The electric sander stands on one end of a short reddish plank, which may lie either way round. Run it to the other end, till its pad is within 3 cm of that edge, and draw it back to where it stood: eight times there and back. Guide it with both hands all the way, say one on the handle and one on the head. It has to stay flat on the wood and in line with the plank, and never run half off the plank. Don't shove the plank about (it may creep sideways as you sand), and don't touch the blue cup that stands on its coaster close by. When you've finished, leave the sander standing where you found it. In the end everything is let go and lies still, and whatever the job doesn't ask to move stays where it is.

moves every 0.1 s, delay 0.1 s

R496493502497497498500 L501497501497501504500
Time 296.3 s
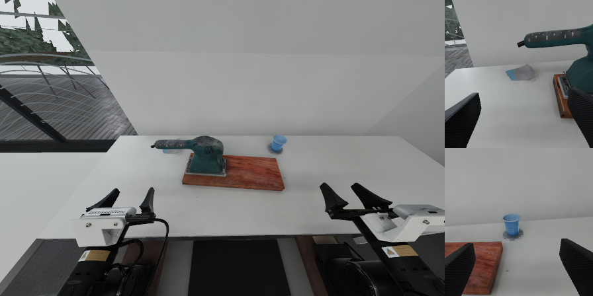C546 R588582293497508600600503503092 L438588290495514599600505505092

R492487503495495495500 L501493502495501508500
R487476507492491492500 L502487504491503514500
R484460510492489488500 L503481506490504518500
R481451515493487486500 L504480508488505519500
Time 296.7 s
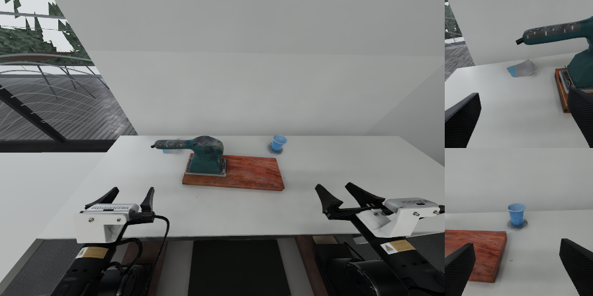C546 R584582294489521597599498511092 L439586291495522597599516502092

R480451517493487485500 L505480509488506520500
R479455520493486485500 L505482511488507520500
R478458522493486485500 L506483512488507519500
R476461523494486486500 L506484513488508518500
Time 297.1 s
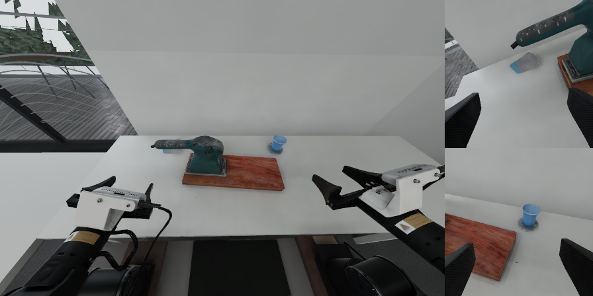C546 R577572299480536591595483528092 L439581294496535594593536490092

R473463524494486487500 L505485513488508518500
R471465524495486488500 L504486513488508518500
R470467525496486488500 L504487513489508518500
R469470525497487487500 L503488514489509517500
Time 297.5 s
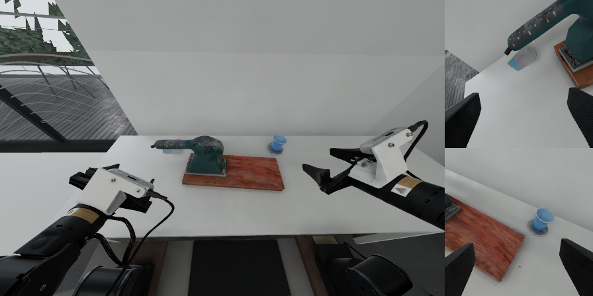C546 R568566307471549582586475545092 L441576298497547588582551476092

R469472524497487487500 L503489514489509516500
R468475523498488487500 L504490514490510515500
R467477522498488488500 L504491514490510513500
R466479521499488488500 L504492514490510512500
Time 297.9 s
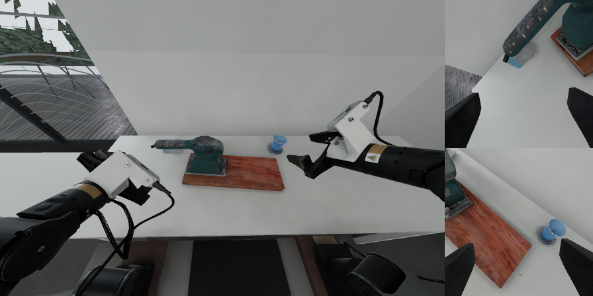C546 R556564314468561572573468560092 L442574303497557582568561460092

R466482520499488488500 L504492513490510512500
R467481517500489489500 L504493513490510511500
R467482516500489489500 L504494513490510511500
R466484514501489489500 L505495512491510510500
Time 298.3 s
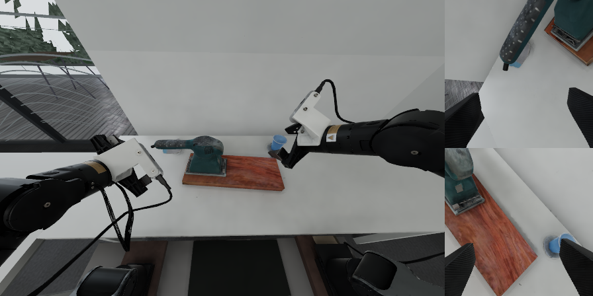C546 R543565321467571563559463572092 L442572309497566575553565445092

R466485512501489489500 L504496511491510510500
R467486510501489490500 L504497511491510509500
R468486509502490490500 L505496510491511509500
R468487507502490490500 L505497510491511508500
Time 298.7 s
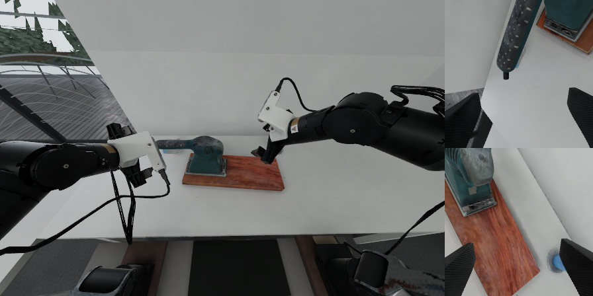C546 R530569325469578554543460581092 L443572314497573568538564433092

R469487505502490490500 L505497509491511508500
R470487503503490491500 L505498508491510507500
R471487502503491491500 L505498507492510507500
R471488500503491491500 L505498507492510506500
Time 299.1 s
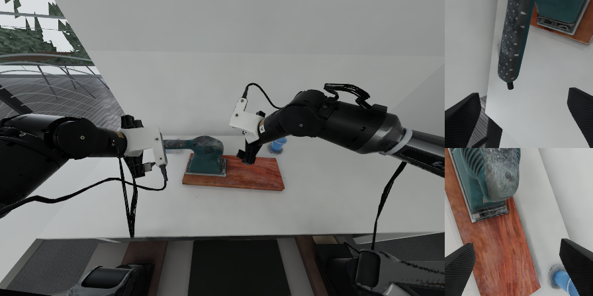C546 R517575326473583548527459587092 L444573320498579561523559423092

R474487499503492492500 L504498506492510506500
R486481498504494495500 L504497501494507503500
R491478498504495496500 L504497498495506502500
R492475498505496497500 L504496497495506502500
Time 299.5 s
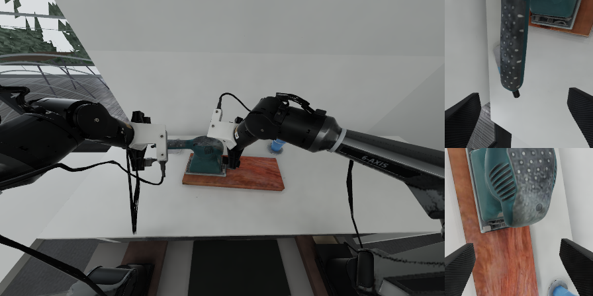C546 R507582326476587543514459590092 L445574324498583555511555417092

R493475498505496498500 L504496497495505502500
R495474497505497498500 L503496496496504501500
R500471498505498499500 L503495494497503500500
R502468499505499500500 L503495494497502500500
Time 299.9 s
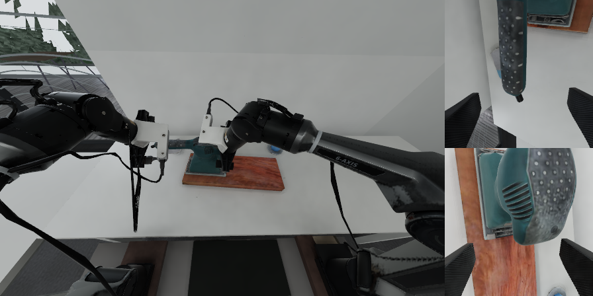C546 R502585325478588541508460591092 L445575326499585552504552415092

R503468499505499500500 L503494493497502500500
R503468498505499500500 L503494493497502500500
R503468498505499500500 L503494492497502500500
R502470497505498500500 L503494492498502500500
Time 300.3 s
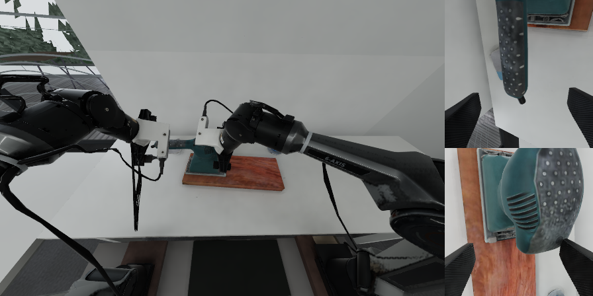C546 R500586325480589541506460591092 L445575327499586550502550414092

R501470497505498500500 L503494492
R501470497505498501500 L502494491
R501469497505498502500 L502493491
R501470497505498502500 L502493490
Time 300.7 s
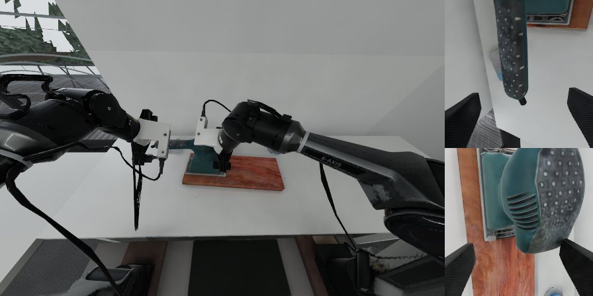C546 R500586325481589541505459591092 L445576327499587550500550413092

R501470497505498502500 L503493490
R501470497505498502500 L503493490
R501470497505498502500 L502492491
R503473498504499502500 L502493494
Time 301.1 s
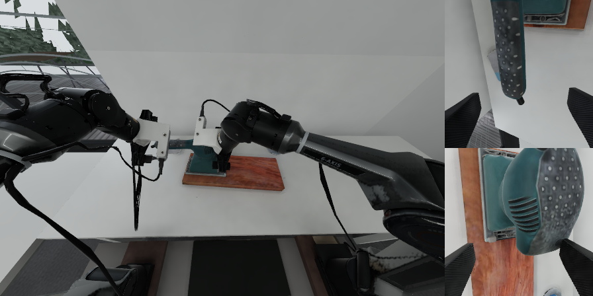C546 R498584324480589541502458591092 L445575326499587549500549413092

R508478500503502502500 L502495496
R509483501502502501500 L501498498
R507488502
R504495502
